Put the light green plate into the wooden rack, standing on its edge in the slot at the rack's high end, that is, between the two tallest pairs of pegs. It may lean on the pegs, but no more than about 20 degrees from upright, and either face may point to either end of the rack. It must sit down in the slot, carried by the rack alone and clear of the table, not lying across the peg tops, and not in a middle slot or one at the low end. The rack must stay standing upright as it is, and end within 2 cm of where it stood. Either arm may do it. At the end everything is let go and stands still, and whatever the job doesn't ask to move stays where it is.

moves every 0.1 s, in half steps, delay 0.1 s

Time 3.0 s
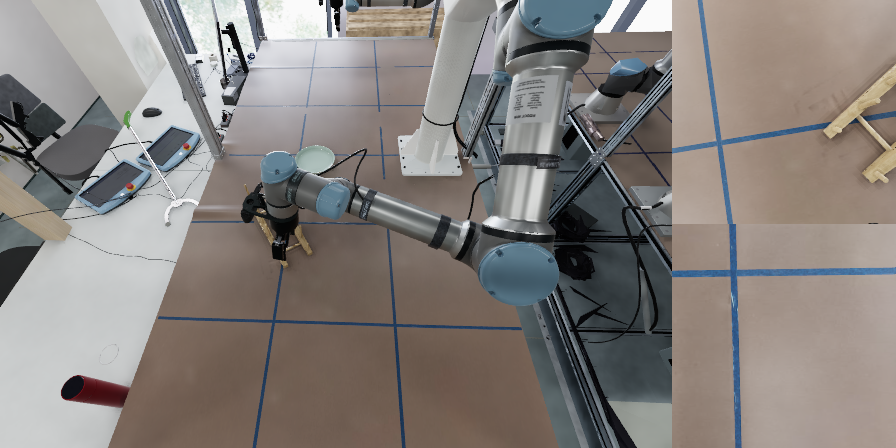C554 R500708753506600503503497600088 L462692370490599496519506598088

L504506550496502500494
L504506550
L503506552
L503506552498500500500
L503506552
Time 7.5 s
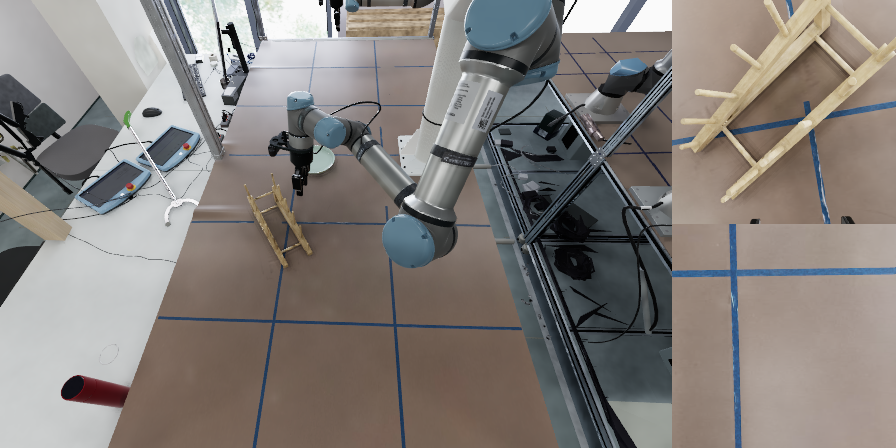C554 R500708753506600503503497600088 L468703435491598483519519596058

L504510548498500500500
L504510548
L504510548496500500500
L504510550
L504510550
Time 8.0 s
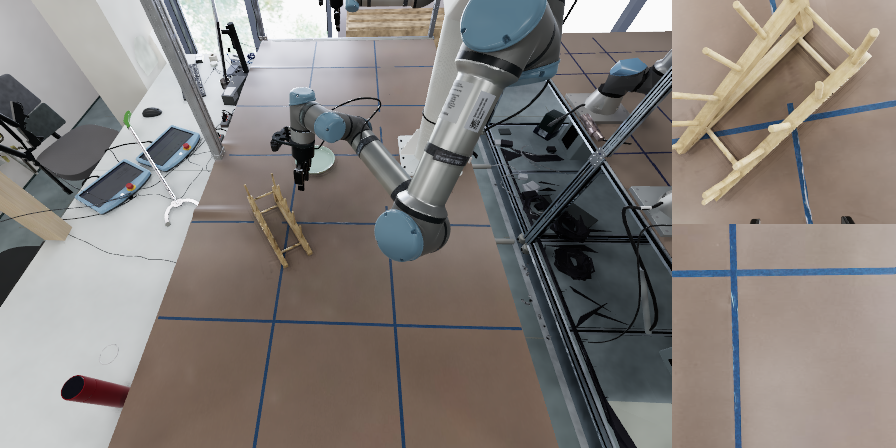C554 R500708753506600503503497600088 L468704442491598482519520596058

L504510550
L504510550496500500500
L504510550
L504510548
L504510548496500500491
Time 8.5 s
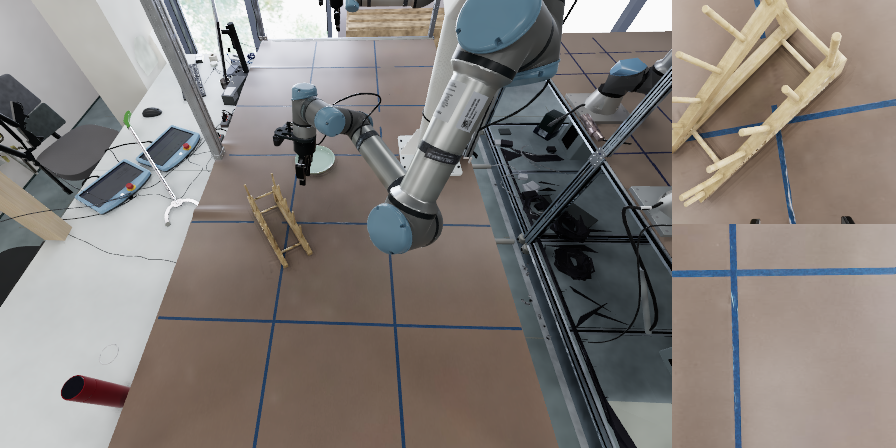C554 R500708753506600503503497600088 L469706450491598480519521596058

L504510548496500500491
L504510550496500500491
L504510550
L504510550
L504510550
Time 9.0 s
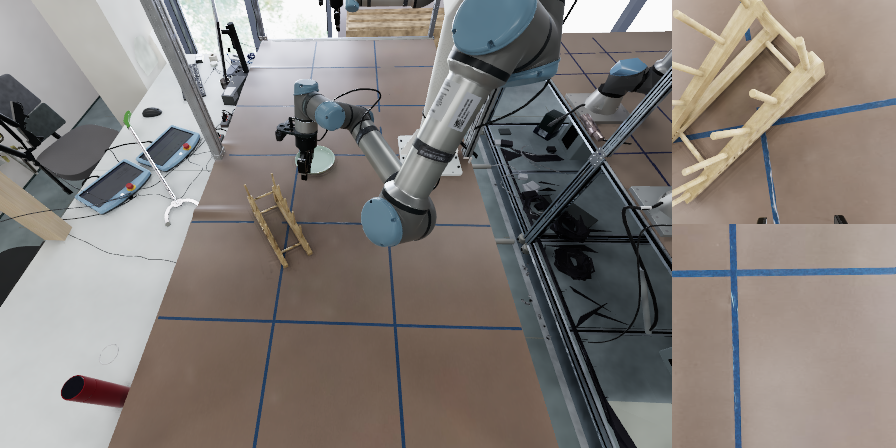C554 R500708753506600503503497600088 L469707457490597478519523595049

L504510550498500500500
L504510548
L504510548496500498495
L504510550496500498495
L504510550496500498495
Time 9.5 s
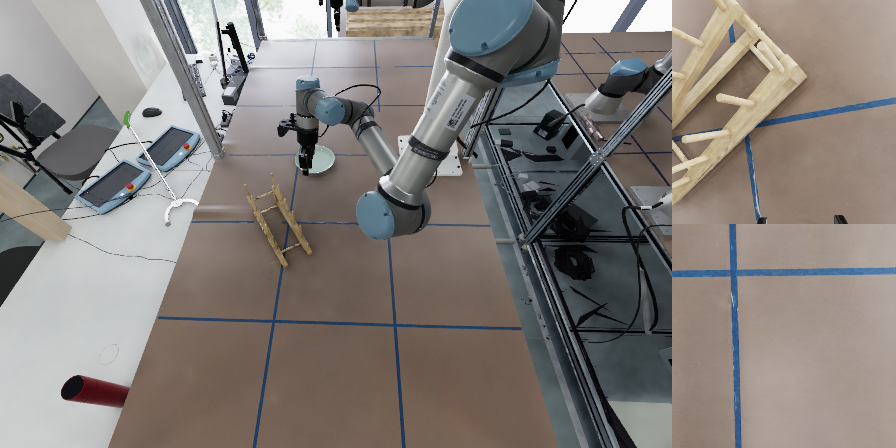C554 R500708753506600503503497600088 L470708464491597477519524595049

L504512550
L504512550
L504512550
L504512550498500500500
L504510548
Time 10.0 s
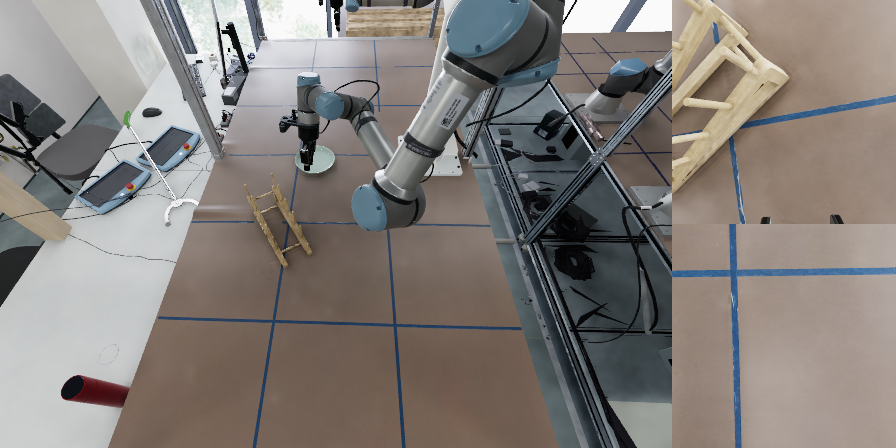C554 R500708753506600503503497600088 L470710471491597476519525595044

L504510548496500500495
L504510548496500500495
L506510550496500500495
L506512550
L506512550
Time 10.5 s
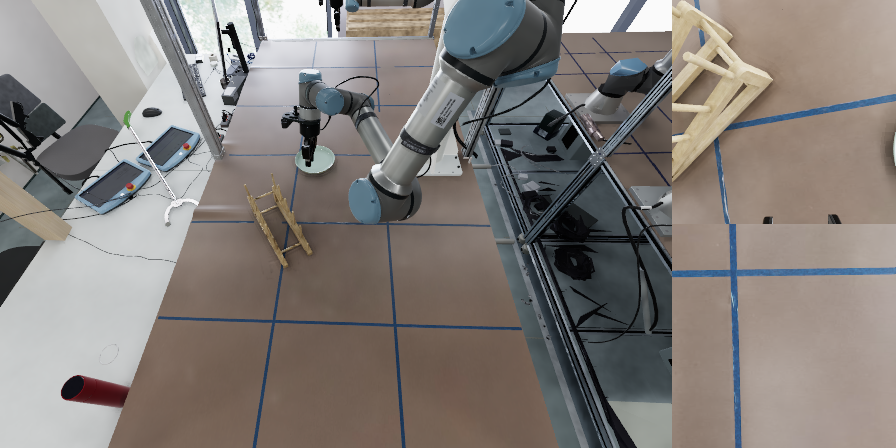C554 R500708753506600503503497600088 L471712478491596474519527594039

L504512550496500500500
L504512550
L504510548
L504510550
L504510550496500500500
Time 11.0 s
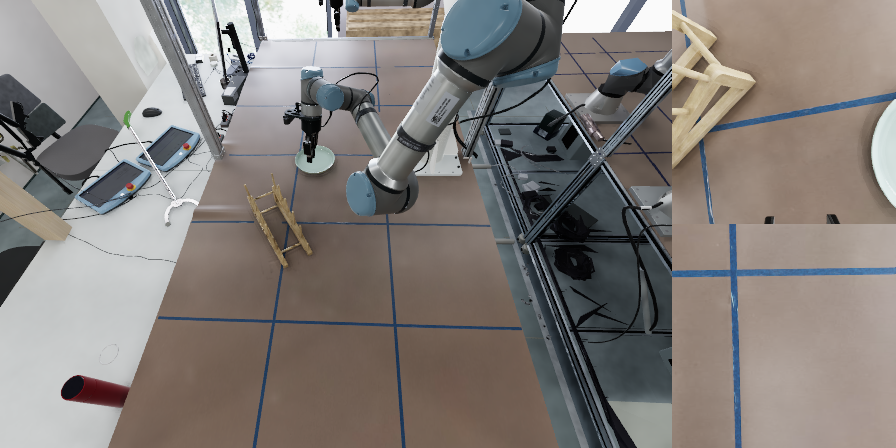C554 R500708753506600503503497600088 L472713485491596473519529594039

L504512550
L504512550
L504512550496500500500
L506512550
L506512550
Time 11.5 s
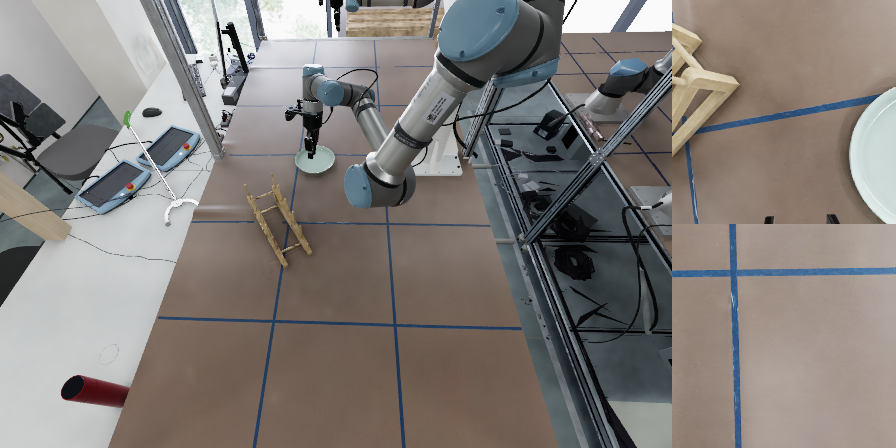C554 R500708753506600503503497600088 L472715492491595471519530593039

L506512548496500498500
L504512548496500498491
L504512548496500498491
L504512550496500500491
L504512550
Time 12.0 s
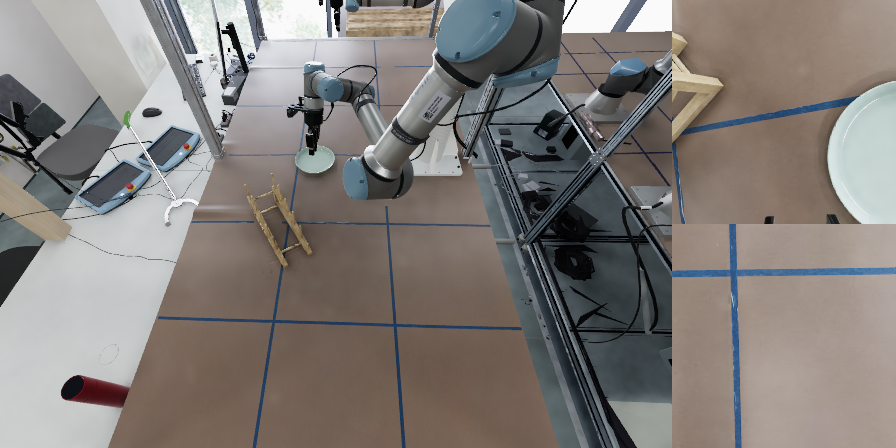C554 R500708753506600503503497600088 L473717499491595469519532593034

L504512550
L504512550496500500500
L505512552
L504512550
L506512550
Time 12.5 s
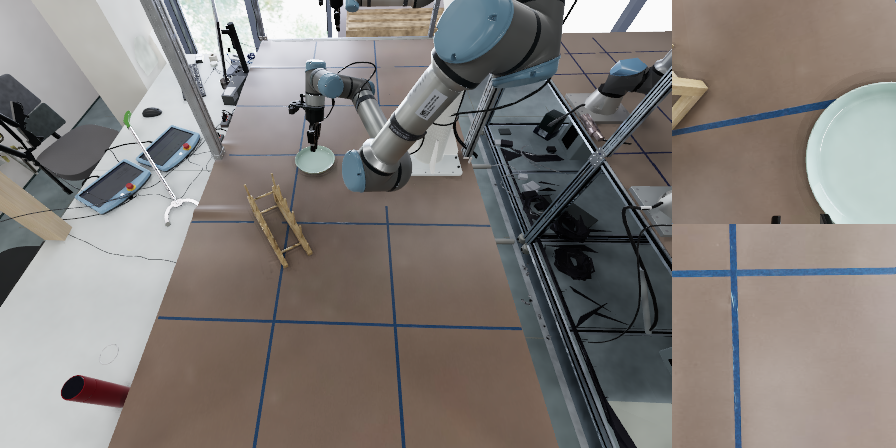C554 R500708753506600503503497600088 L473719506491594467518534592030

L506512550496502500500
L504512550
L504512550
L504514550496500500500
L504514550
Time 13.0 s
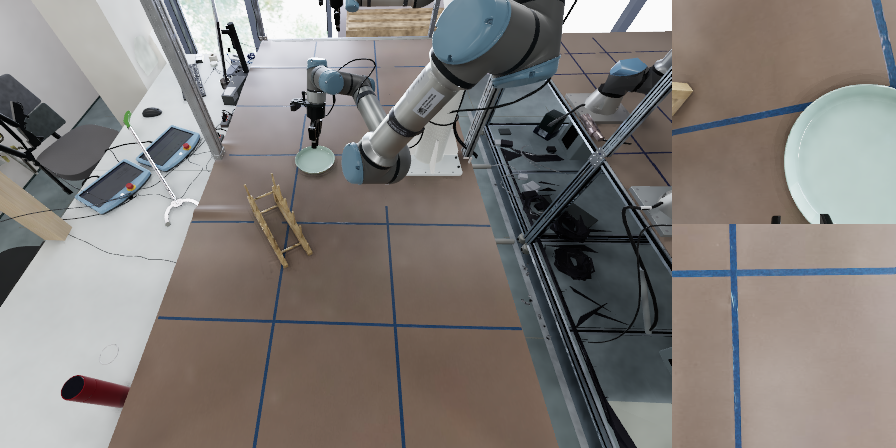C554 R500708753506600503503497600088 L474721513491594466519535592030

L505514552
L504512550496500500500
L504512550
L504512550
L504514550496500498500
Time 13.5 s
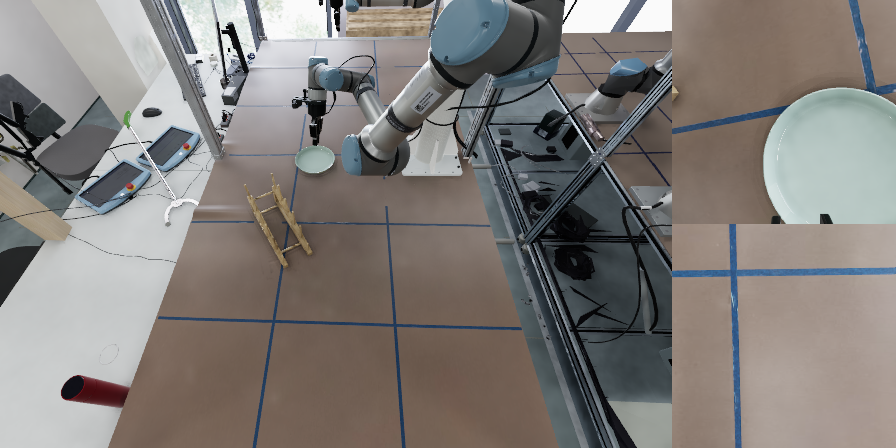C554 R500708753506600503503497600088 L474723520491593464519537591030

L504514550
L506514550
L506514550496500500500
L506514550
L504514548
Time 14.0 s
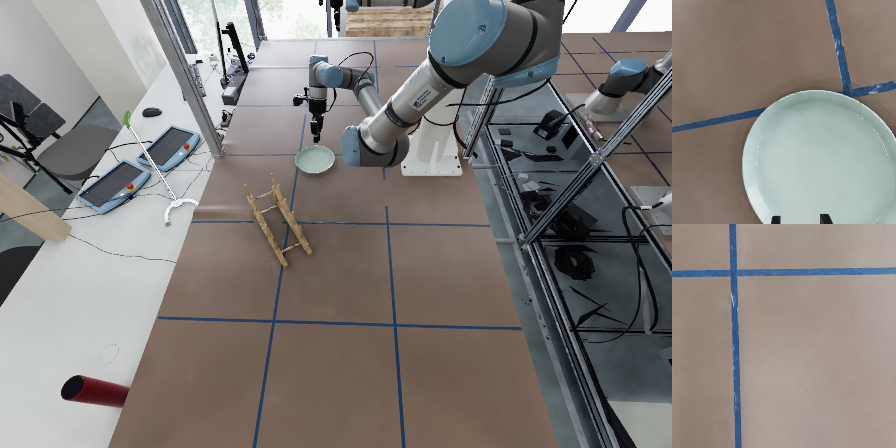C554 R500708753506600503503497600088 L475725527491592462519539590030

L504516548496500500500
L504516548
L504516550
L504516550
L504516550498502500500
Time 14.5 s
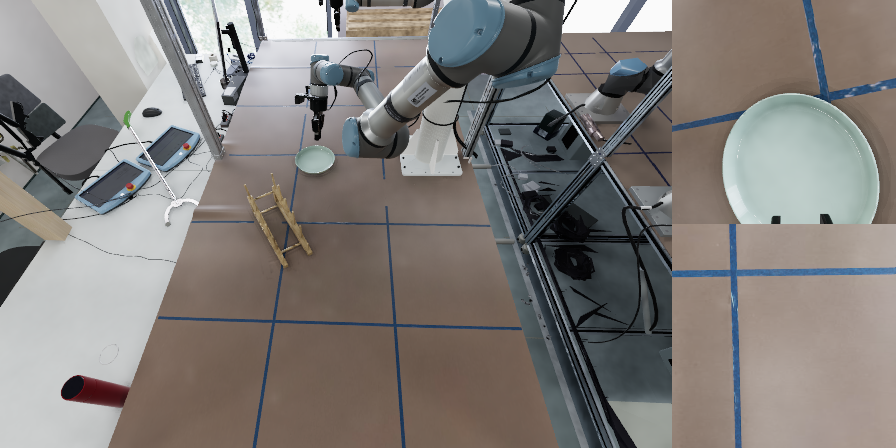C554 R500708753506600503503497600088 L476728534491591461518540590030

L504516550
L504516548
L504516544498500500500
L505512538
L505512534
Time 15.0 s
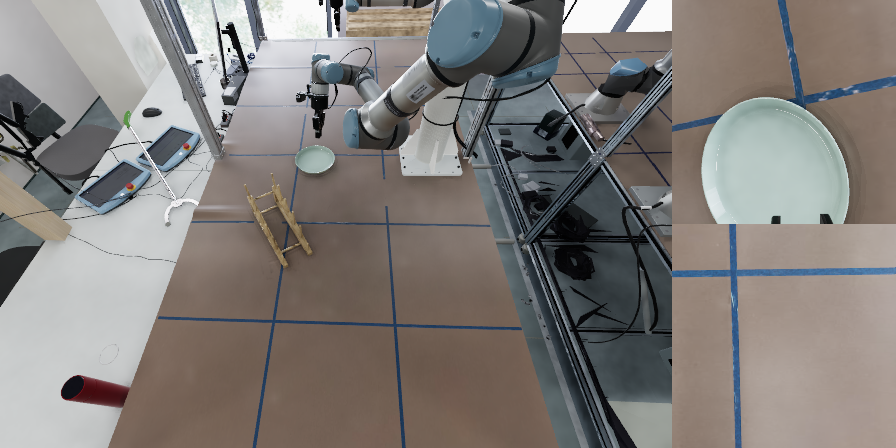C554 R500708753506600503503497600088 L476730540491591460519541589030

L505512532
L503512530
L502512528
L502510526
L502510524
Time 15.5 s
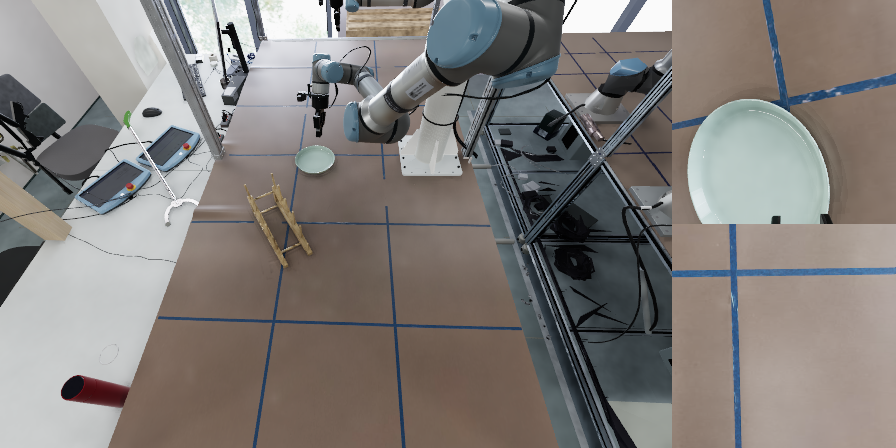C554 R500708753506600503503497600088 L476732544491591459519542589030

L502508522
L502508520
L502506518
L501506516
L503506516
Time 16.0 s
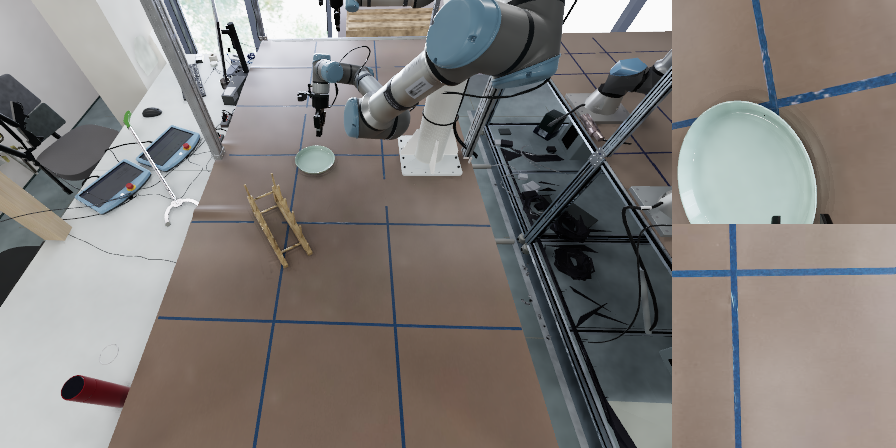C554 R500708753506600503503497600088 L476733546491591459519542589030

L503504514
L503504514
L501504512498500500500
L501504512
L501504512
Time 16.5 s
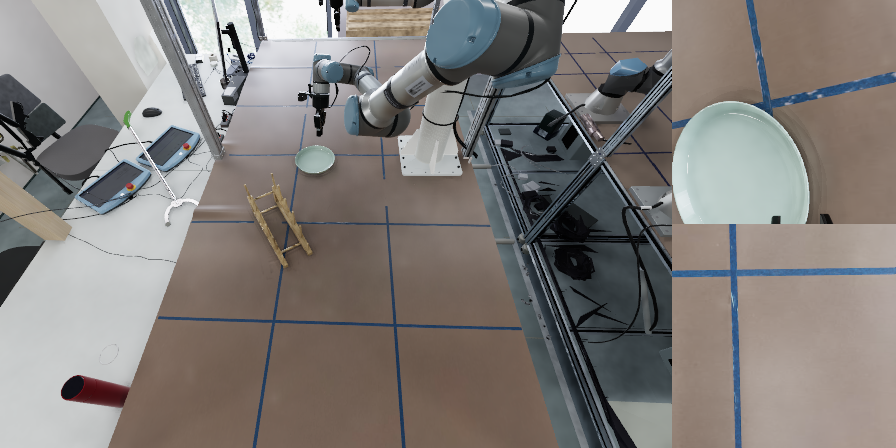C554 R500708753506600503503497600088 L477734548491591459518542589030

L501502512
L503502512
L503502512
L503502512
L501502512
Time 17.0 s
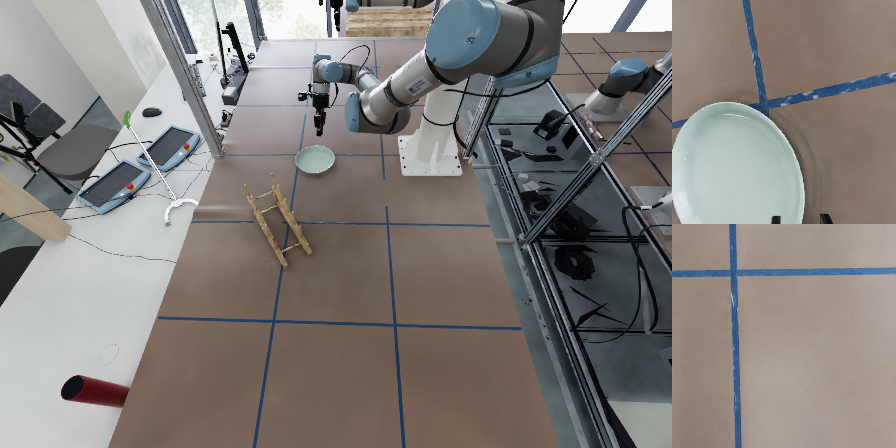C554 R500708753506600503503497600088 L477735549491590458518543588030

L501502512
L501502510
L503502508
L503502508
L503500506
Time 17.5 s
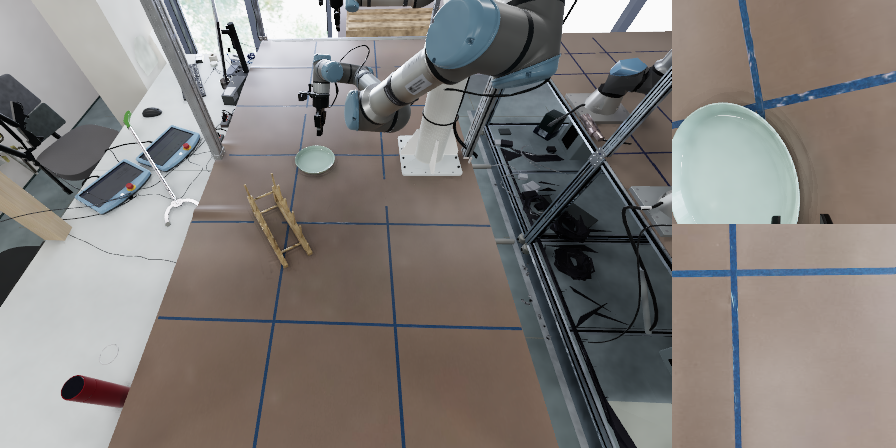C554 R500708753506600503503497600088 L477735550491590458518543588030

L503500506
L500498504
L500498504
hold
hold
hold
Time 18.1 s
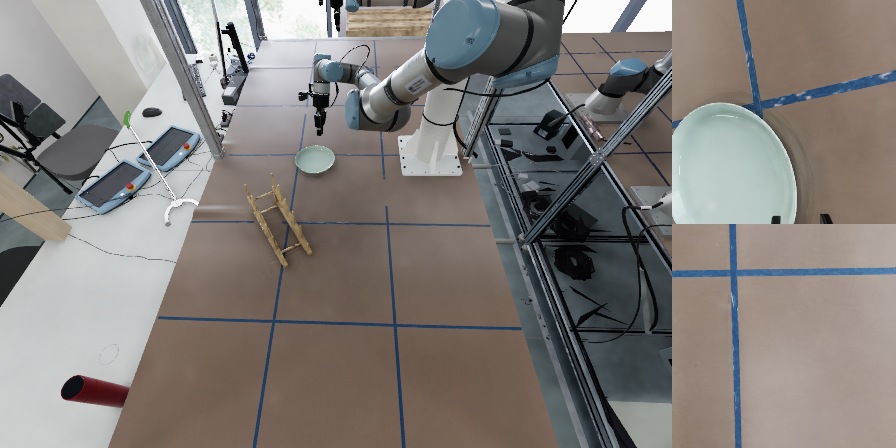C554 R500708753506600503503497600088 L477735550491590458518543589030

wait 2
L499512494
L497522490
L497530486
L496538480
L496540478
L496536480
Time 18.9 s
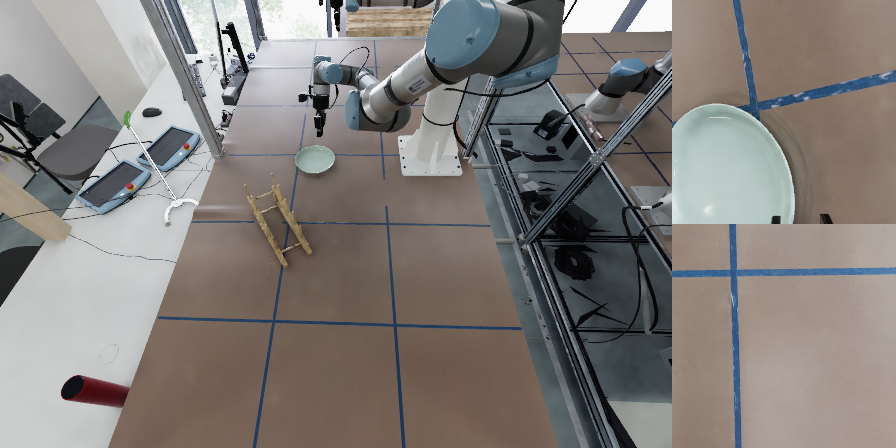C554 R500708753506600503503497600088 L476738550491591459519542589030

L496532480
L496530482
L496528482
L497528484
L499526484
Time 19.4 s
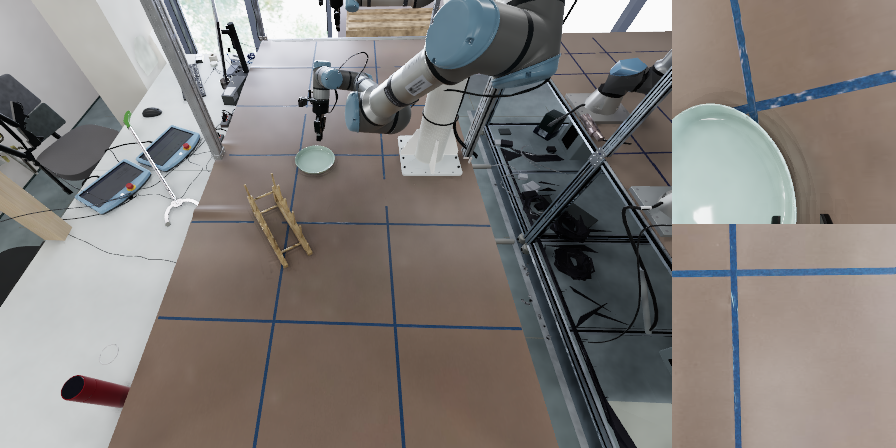C554 R500708753506600503503497600088 L476742548491591459519542589030

L499524484
L499522486
L499522486
L499520488
L499516488
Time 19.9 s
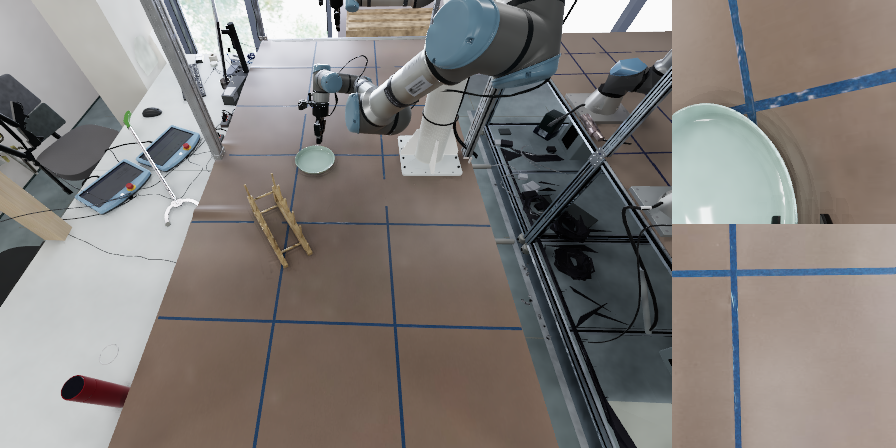C554 R500708753506600503503497600088 L476745547491591459519542589030

L499516490500500500491
L499514490500500500491
L499514490500500500491
L499514490
L499512490
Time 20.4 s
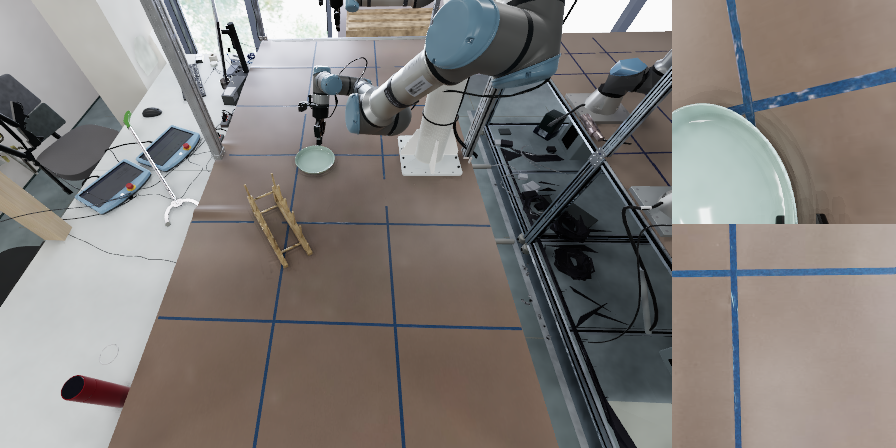C554 R500708753506600503503497600088 L475746546491591459519542589021

L499512490
L499512490
L499512490
L499514490
L499514490
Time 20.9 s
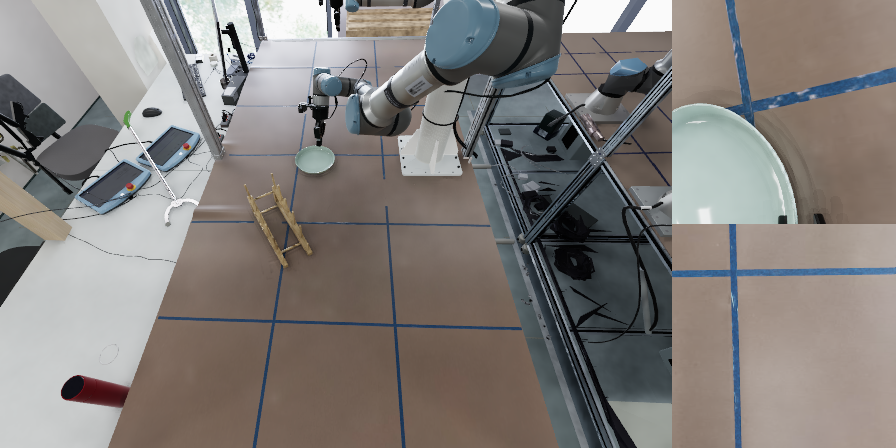C554 R500708753506600503503497600088 L475748546491591459519542589021

L499514490
L499512490
L501512490
L501510490
L501508492
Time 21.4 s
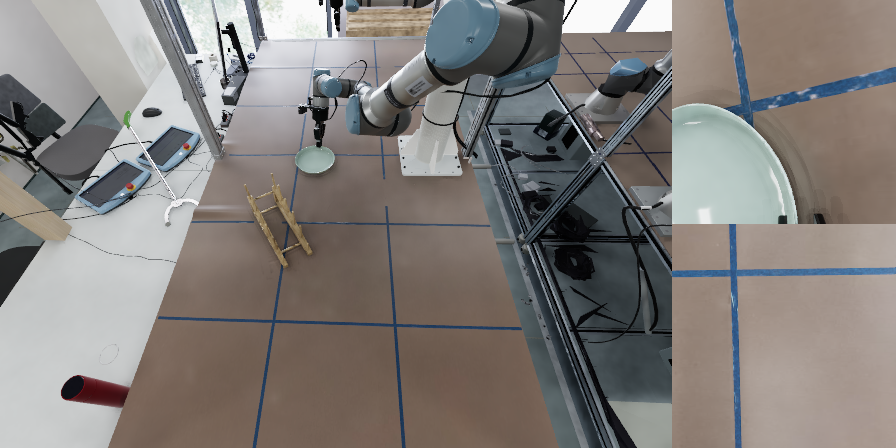C554 R500708753506600503503497600088 L475749545491591459519542589021

L499506492
L499506494
L499504494
L499504494
L499504494
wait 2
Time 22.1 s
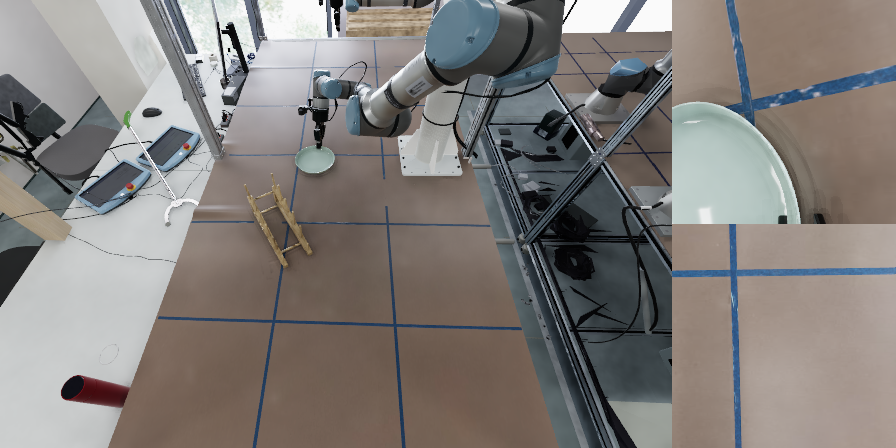C554 R500708753506600503503497600088 L475750544491591459519542589021

hold
hold
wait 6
L500498502500500500479
L500498502500500500479
L500498502500500500479
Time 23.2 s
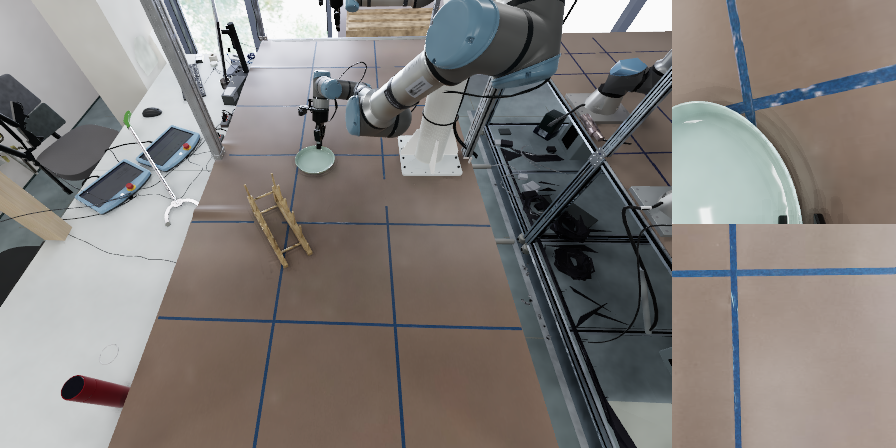C554 R500708753506600503503497600088 L475750544491591459519542589021

hold
L500498502500500500490
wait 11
L500490498
L500478498
L500466498
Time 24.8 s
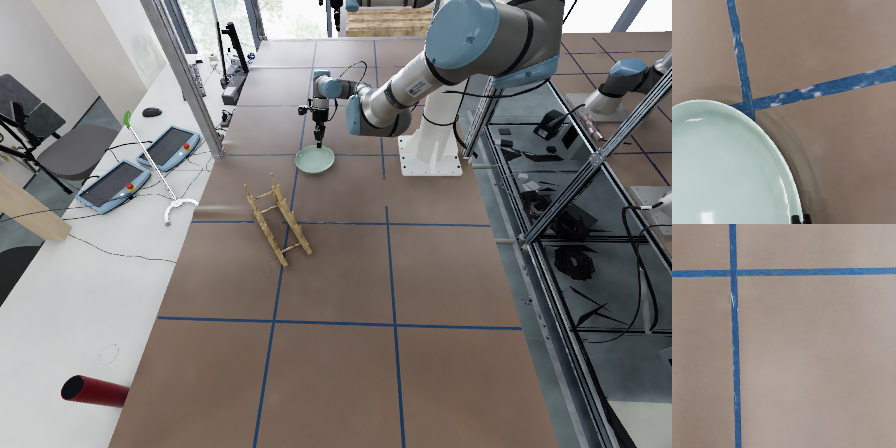C554 R500708753506600503503497600088 L475749544491591459519542589004

L498458496
L495454494
L496462496
L495462494
L495460492
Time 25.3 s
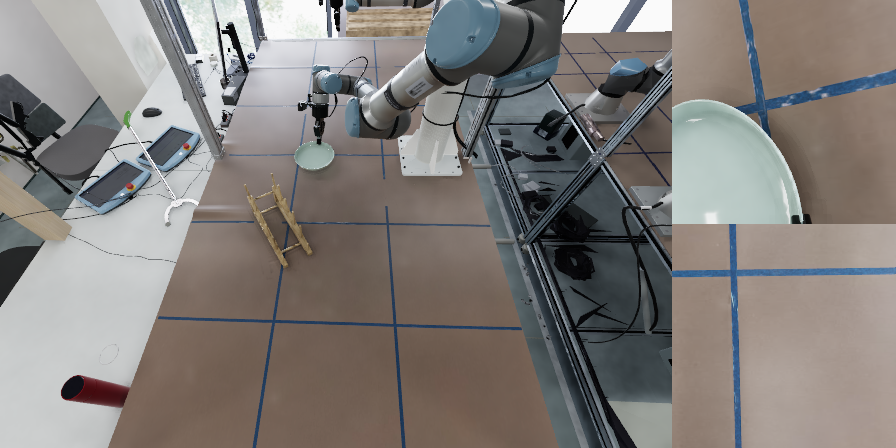C554 R500708753506600503503497600088 L475743544491591459519542589003

L495458490
L493454491
L493452491
L493452491
L493452491
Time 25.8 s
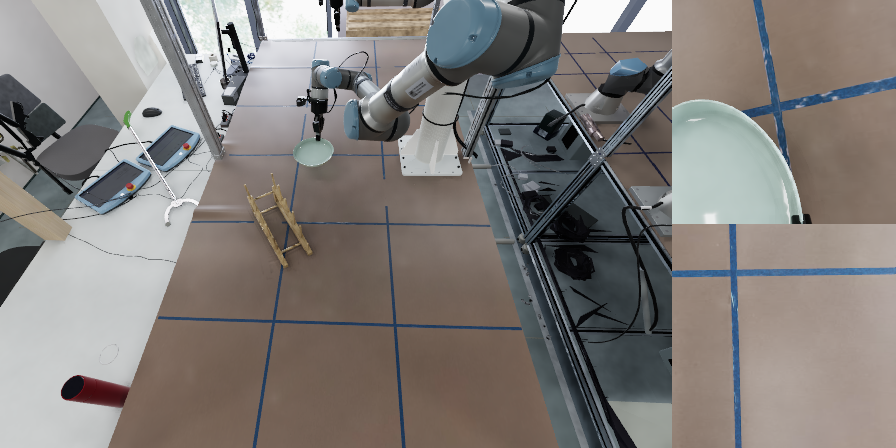C554 R500708753506600503503497600088 L475736543491591459519542589003

L493458491
L493458489
L491458487
L491456485
L488456483
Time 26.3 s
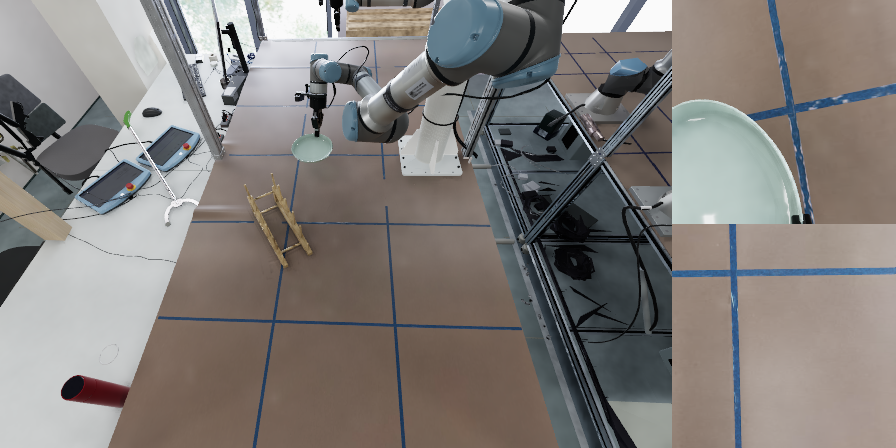C554 R500708753506600503503497600088 L474730542491591459519542589003

L488454483
L488454483
L488454483
L489460485
L488460483
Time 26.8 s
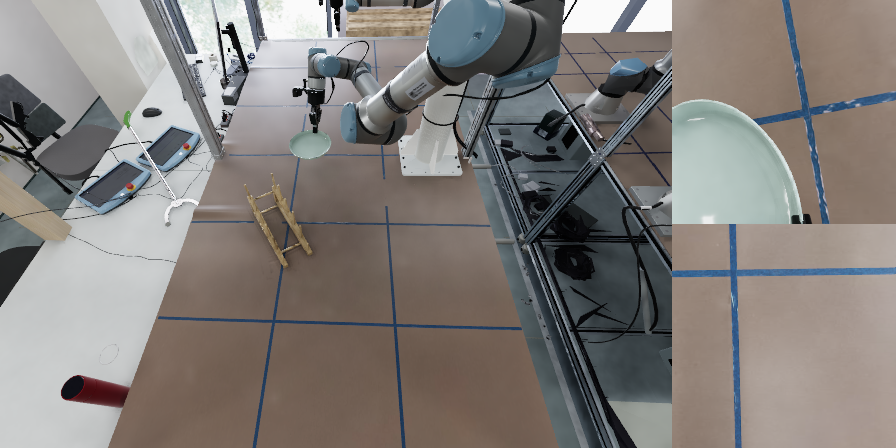C554 R500708753506600503503497600088 L472723540491591459519542589003

L486460481
L486460479
L484458477
L484458475
L484458475
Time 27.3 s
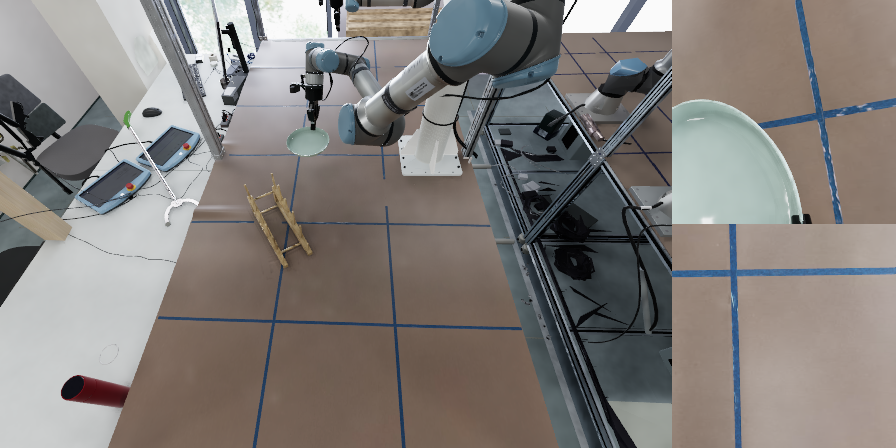C554 R500708753506600503503497600088 L471717537491591459519542589003

L484458475
L486462477
L486464477
L484464475
L482464473
